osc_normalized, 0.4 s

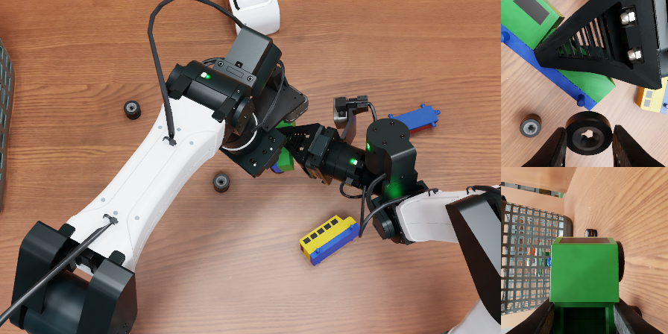R 352 -16 109, 49 83 -26, 1 -31 -95, 32. L 306 18 164, 5 -33 -94, -71 -68 20, 27. Camera 24 60 916, 33 -3 -94, -4 -100 2

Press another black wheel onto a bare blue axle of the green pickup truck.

[0.000, 0.000, 0.000, 0.000, 0.000, 0.000, 1.00, 0.010, -0.010, -0.037, -0.002, -0.004, 0.000, 0.51]
